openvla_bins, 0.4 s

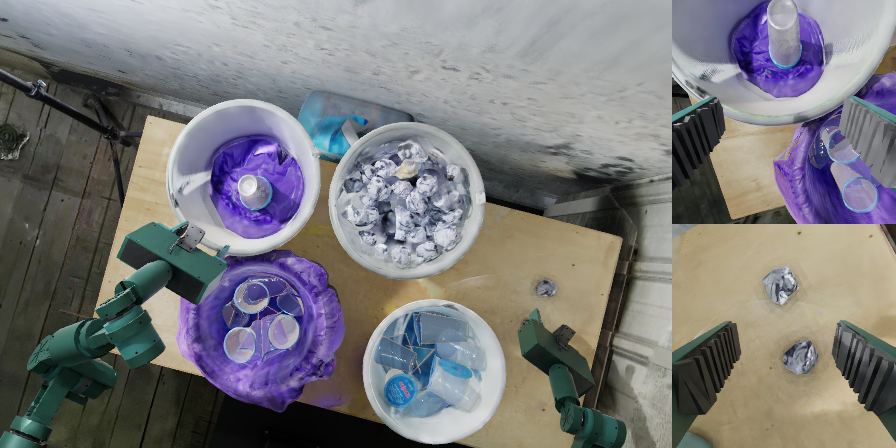R 469 224 1275, 18 -41 90, 80 59 10, 62. L -243 31 1049, 18 -26 95, 86 51 -2, 79. Camera 1384, 0 -4 -100

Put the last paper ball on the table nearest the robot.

99 91 53 142 135 95 175 128 128 128 128 128 128 247
